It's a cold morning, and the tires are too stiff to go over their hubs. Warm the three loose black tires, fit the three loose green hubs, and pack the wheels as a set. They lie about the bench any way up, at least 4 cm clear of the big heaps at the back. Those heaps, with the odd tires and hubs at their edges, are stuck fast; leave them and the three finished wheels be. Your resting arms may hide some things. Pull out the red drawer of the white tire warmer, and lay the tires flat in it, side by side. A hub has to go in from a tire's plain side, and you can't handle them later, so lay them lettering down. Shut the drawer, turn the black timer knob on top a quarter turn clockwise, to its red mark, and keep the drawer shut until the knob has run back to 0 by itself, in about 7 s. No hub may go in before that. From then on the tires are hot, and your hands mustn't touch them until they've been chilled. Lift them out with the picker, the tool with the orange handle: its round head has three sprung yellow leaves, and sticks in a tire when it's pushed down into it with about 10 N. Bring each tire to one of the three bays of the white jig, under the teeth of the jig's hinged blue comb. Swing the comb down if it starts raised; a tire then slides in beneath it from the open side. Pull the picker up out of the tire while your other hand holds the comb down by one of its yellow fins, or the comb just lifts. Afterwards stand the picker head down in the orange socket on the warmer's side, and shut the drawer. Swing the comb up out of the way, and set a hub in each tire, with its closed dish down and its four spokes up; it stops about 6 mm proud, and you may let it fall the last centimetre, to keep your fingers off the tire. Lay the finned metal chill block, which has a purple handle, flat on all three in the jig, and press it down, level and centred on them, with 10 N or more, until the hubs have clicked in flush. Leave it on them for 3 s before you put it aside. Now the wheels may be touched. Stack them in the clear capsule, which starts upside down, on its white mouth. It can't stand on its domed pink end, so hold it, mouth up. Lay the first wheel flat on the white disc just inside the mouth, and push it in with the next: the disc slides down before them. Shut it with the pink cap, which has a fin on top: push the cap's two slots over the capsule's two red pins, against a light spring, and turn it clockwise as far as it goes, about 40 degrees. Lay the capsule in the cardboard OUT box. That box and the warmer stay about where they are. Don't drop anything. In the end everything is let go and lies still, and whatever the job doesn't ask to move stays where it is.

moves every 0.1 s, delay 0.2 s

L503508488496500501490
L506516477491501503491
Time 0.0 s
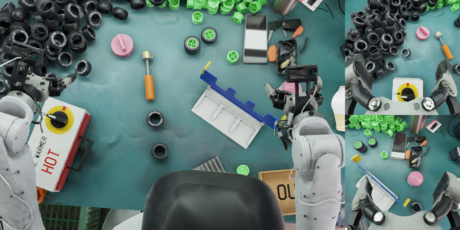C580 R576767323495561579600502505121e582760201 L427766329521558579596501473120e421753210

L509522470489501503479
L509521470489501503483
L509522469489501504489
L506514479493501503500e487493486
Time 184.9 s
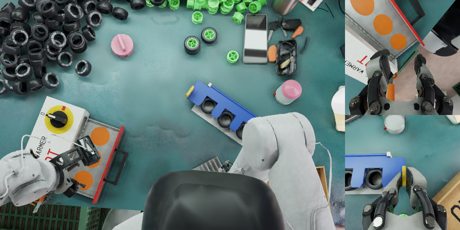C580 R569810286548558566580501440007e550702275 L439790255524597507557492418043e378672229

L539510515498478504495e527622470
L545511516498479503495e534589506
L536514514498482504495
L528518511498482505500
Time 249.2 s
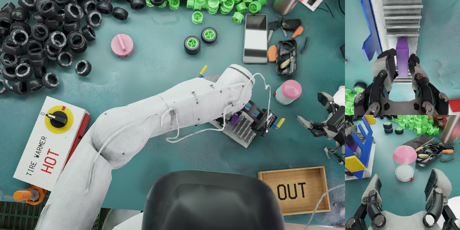C580 R596803315430519569571503571088e622721241 L537807304515599493443503418021e471710276

L500507498
L499508498e505498499
L499507498e505497499
L499507498
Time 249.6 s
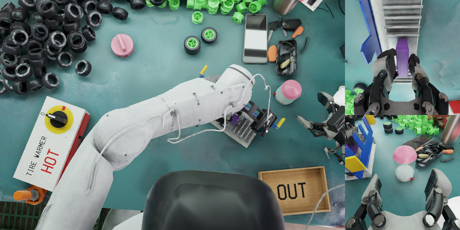C580 R596803315430519569571503571088e622721241 L537808304515599493443503418021e472710276

L500500500
L500500500
hold
hold
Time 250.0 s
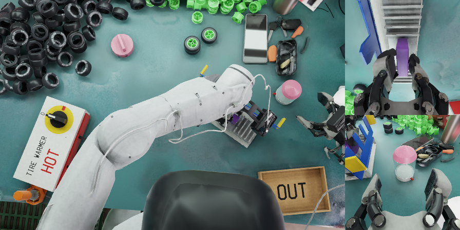C580 R596803315430519569571503571088e622721241 L537808304515599493443503418021e474709275

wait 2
L499501498
L498500496
L498500496500500499514
L499500497499500500510
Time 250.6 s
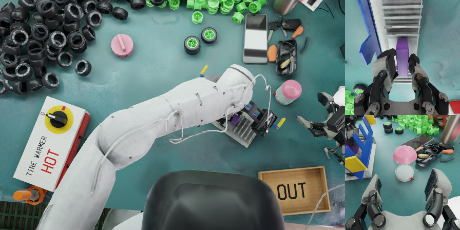C580 R596803315430519569571503571088e622721241 L537808304515599493443503418021e474709275

L499500499499500500508
hold
hold
hold
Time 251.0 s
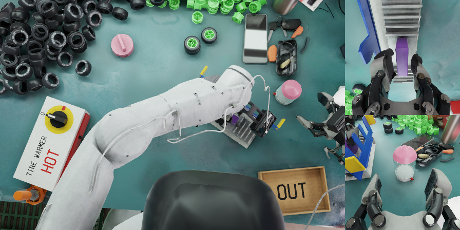C580 R596803315430519569571503571088e621721241 L537808303515599493443503418031e473709276

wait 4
R493505507
R487510514
R489508510
R491506508
R491505509
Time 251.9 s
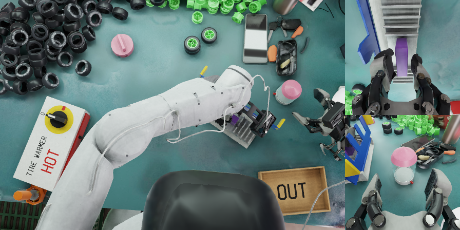C580 R594804318430519569571503571088e619723242 L537808303515599492443502418031e472709276

R487504511
R490504508
R493503507
R494503505
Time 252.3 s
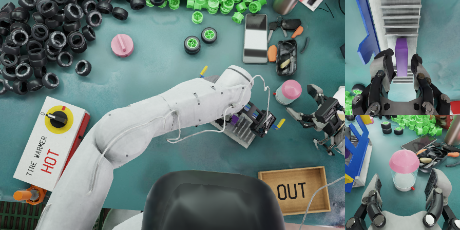C580 R590806322430519569571503571088e616726244 L537808303515599492443502418031e472709276

R495503505
R495503504
R495502505
R496502504
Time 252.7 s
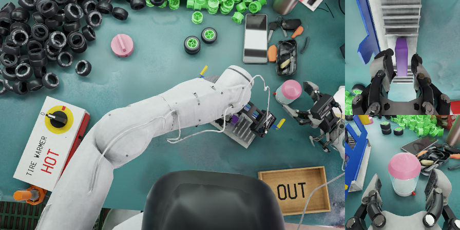C580 R588807324430519569571503571088e614727245 L537808303515599492443502418031e472709276

R498501502500500500460
R499501500500500500460
R500501500500500500460
R500501500500500500460
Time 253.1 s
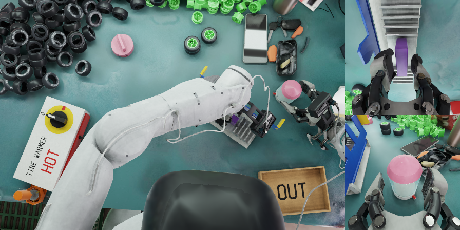C580 R586808326430519569571503571069e613728246 L537808303515599492443502418031e472709276

R500501500500500500460
R500501500500500500460
hold
hold
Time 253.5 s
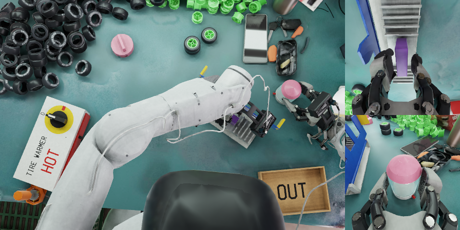C580 R586808326430519569570503571060e613728246 L537808303515599492443502418031e472709276

hold
hold
L500500500500500500469
L500500500500500500469
L500500500500500500479
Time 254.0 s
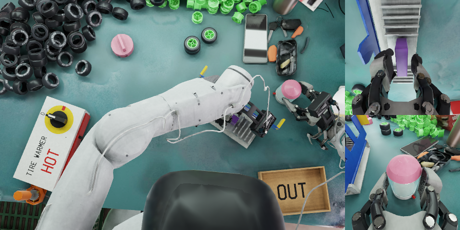C580 R586808326430519569571503571060e612729246 L537808303515599492443502418026e472709276

L500500500500500500479
L500500500500500500479
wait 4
L501494501
L502488502
L496476493501498500490
L489468483501496500490
